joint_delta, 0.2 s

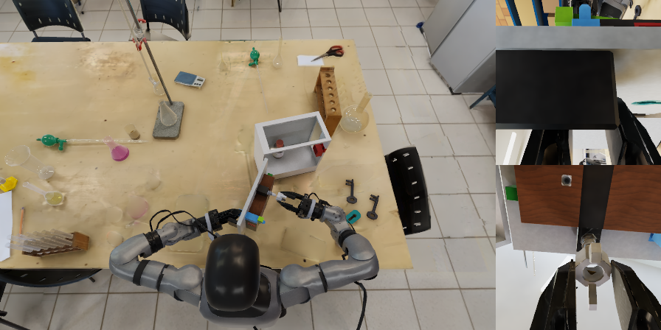R joints -67 -91 101 -6 -87 53 -51, 269 -128 214, 37 93 0, -93 37 -9, 26. L joints -76 93 -90 -39 20 -13 29, 220 14 210, 32 -95 0, 0 0 -100, 22. Camera -12 -25 1024, 44 1 -90, 0 -100 -1

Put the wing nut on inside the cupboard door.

R496509498498492500513489 L500500500500500500500488
